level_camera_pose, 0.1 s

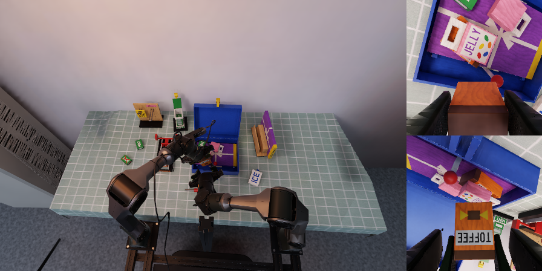R -9 921 369, -1 60 80, -91 32 -26, 57. L -23 920 423, 29 94 18, 90 -33 27, 44. Camera 1053, -2 86 50, 100 2 0
R498730342499560580409532474057 L494730356529594518590467527044

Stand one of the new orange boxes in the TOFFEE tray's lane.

R498730342499560580409532474060 L492729356528594518592468524039
